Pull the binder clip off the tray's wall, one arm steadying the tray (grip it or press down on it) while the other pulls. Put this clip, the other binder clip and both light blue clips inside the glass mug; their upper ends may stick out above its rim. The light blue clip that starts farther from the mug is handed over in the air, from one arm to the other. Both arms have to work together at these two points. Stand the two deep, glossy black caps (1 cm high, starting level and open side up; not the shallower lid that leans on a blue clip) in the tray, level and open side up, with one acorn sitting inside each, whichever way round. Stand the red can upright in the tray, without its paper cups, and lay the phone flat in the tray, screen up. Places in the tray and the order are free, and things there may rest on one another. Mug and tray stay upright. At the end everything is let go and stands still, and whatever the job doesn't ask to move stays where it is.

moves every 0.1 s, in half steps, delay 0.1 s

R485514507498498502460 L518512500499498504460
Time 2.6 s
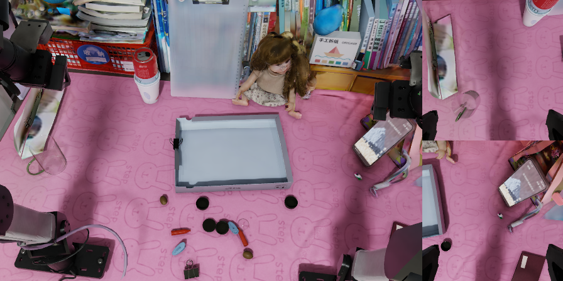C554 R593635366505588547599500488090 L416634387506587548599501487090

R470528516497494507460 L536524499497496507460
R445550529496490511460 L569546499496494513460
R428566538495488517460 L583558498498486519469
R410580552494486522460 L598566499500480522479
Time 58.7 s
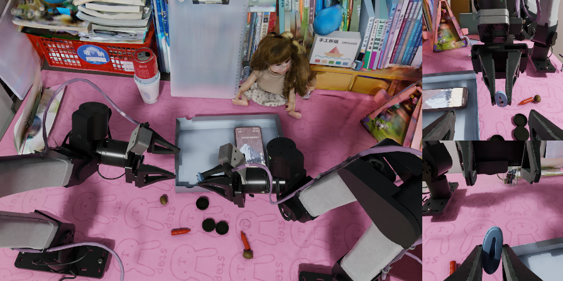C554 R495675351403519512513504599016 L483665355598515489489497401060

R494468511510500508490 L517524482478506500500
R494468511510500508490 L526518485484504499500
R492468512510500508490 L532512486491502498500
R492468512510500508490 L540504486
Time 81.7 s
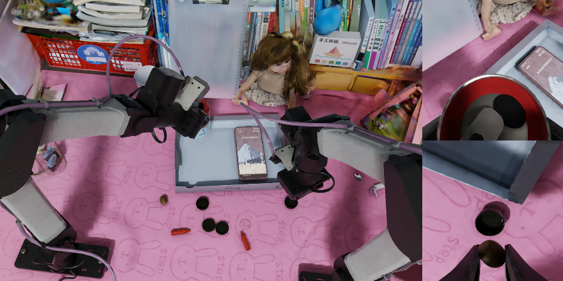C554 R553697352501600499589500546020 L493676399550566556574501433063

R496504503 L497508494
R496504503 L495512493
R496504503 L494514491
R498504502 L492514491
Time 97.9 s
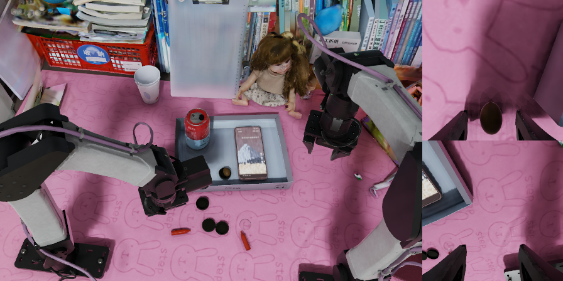C554 R563668362500600497593499464044 L472707353489595529594500534039

R505482493
R504482491 L498500500498500500471
R504482491 L498498500498500500471
R505482493 L500500500500500500484
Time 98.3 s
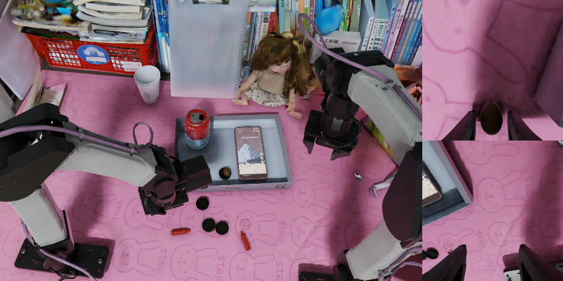C554 R563668362500600497593499464044 L472707353489595529594500534020

R505482493 L500500498500500500495
R504482491 L502500498500500500495
R504482491 L502500498500500500495
R504482491 L502478498500500500504
R505482493 L502458498
R505482493 L507426497496504499500
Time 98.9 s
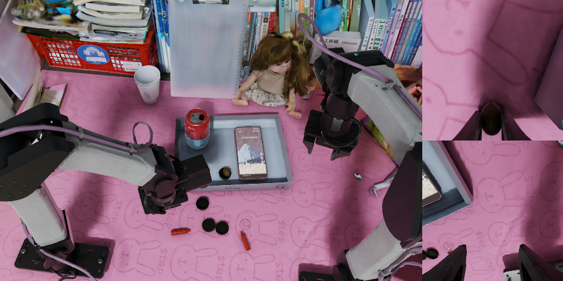C554 R563668362500600497593499464044 L472706353488595529594501534015

R505484493 L520396498495506495500
R503486493 L556408495482516493500
R503488495 L579438487468526494500
R503488495 L593470478456534496500
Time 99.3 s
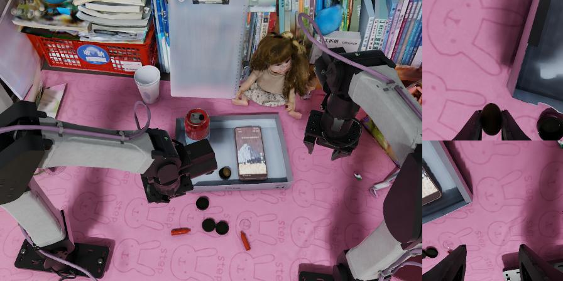C554 R563667362500600497594499465044 L478694355493596528595498531015

R503488495 L596490471449538498500
R503488495 L582502470452536495500
R503488495 L570508470458530494500
R503488495 L541520470471522496500
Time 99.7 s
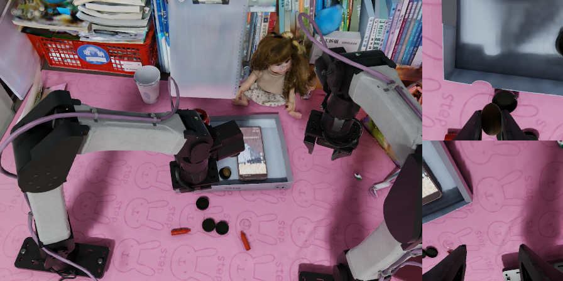C554 R563667361500600498594499465044 L493693355497599511599501515015

R501492496 L524530475479514496500
L512520479487508496500
L513508485491504494500
L512502488493502495500
